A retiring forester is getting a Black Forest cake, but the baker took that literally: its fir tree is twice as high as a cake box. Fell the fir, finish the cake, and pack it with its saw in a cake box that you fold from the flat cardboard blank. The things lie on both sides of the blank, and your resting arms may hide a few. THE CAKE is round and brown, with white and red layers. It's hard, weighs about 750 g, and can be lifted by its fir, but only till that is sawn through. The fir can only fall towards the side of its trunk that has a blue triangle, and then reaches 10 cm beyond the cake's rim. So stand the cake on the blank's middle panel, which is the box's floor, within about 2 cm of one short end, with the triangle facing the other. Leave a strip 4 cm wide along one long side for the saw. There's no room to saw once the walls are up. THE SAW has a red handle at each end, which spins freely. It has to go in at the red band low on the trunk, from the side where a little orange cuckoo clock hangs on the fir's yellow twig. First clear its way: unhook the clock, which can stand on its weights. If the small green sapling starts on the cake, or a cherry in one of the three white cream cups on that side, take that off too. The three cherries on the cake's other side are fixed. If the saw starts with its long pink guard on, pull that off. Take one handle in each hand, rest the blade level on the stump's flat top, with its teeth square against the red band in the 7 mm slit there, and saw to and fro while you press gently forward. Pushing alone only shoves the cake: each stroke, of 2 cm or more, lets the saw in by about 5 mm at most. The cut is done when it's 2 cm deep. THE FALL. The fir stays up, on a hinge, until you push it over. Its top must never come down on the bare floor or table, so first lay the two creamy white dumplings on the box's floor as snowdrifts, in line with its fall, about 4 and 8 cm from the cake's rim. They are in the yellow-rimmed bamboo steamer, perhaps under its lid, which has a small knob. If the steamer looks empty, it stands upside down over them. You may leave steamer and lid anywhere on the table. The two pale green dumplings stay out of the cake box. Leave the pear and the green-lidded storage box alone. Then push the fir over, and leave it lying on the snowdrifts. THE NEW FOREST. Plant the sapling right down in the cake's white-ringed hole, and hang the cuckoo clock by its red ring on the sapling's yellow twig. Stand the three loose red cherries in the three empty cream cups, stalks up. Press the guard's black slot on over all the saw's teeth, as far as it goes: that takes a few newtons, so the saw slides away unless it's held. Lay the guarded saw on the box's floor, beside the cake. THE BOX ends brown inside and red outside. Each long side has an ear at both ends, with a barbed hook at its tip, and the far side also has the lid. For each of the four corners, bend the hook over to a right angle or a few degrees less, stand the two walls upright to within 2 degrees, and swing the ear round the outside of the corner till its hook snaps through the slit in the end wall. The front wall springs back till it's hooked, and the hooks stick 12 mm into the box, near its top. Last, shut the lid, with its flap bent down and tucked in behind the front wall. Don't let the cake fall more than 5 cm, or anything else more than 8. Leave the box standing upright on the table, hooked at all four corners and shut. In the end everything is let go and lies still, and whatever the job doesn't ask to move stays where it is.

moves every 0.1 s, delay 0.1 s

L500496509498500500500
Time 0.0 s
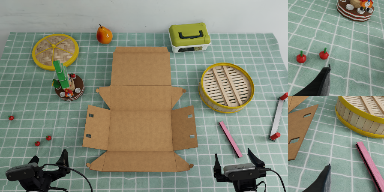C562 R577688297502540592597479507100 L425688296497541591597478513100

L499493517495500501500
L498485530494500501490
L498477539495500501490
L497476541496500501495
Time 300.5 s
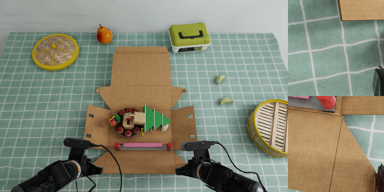C562 R545703291490594532599506514000 L454703293512594533598494482000

R512487517499487497500 L488490516498512503500
R510487525499482497500 L491489525498518503500
R510489531500478497500 L491490531499523503500
R510492534500476497500 L490493533498525503500
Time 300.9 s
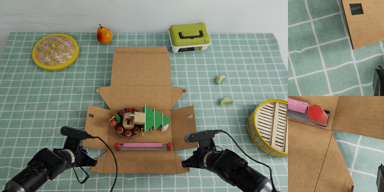C562 R549697298487594531596504527000 L451698301514594532595496470000

R511496534501474499500 L488497532499525501500
R512498534502474500500 L488499530499525500500
R513500534503474502500 L487502528501525498500
R513503532504476502500 L488505526501524497500
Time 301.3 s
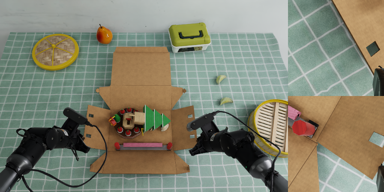C562 R553697310481595526585503552000 L447696314520594528583499445000

R509503521503483502500 L493505516501517497500
R508504516503485502500 L494506511501515497500
R508505514503487503500 L493506509501512497500
R508505514503488503500 L493507509501512497500
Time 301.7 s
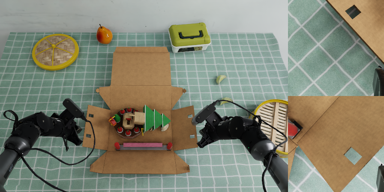C562 R557698319474593526573502568000 L443698322527593527571500429000

R506504511502489502500 L495506507501510496500
R504502507501493502500 L498504503500507496500
R503502504501494502500 L499503501499506497500
R502502502501495503500 L499503500499505497500
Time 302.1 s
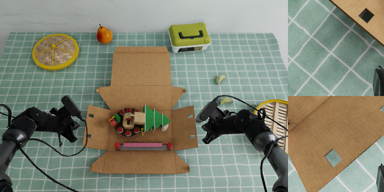C562 R560700324470592526565500576000 L440700326530591527563502422000

R502502502500495503500 L498503499499505497500
R501502503500495503500 L498503499500505496500
R501501503500495503500 L499503500500504496500
R501501502500495503500 L500503499499504496500
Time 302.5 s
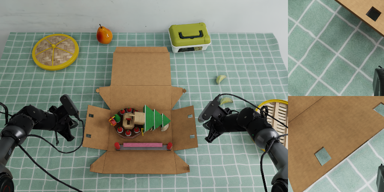C562 R562701326468591527562498579000 L438701328532591527558503419000

R499500499500496502500 L502502498498502497500
R497500497499498502500 L503501496498501497500
R496499496498499502500 L504500495498500497500
R497499496498499502500 L504500494498500497500
